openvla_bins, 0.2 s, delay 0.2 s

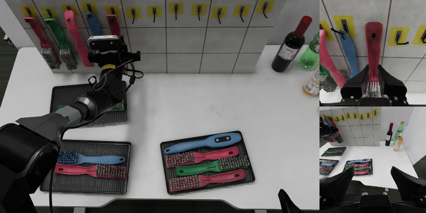R 304 180 565, -12 -55 83, 99 -6 10, 99. L -125 -193 809, 1 -77 64, 100 -2 -3, 23. Camera 853, -3 -46 -89

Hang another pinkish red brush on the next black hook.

128 128 128 128 128 128 255 128 128 128 128 128 128 0
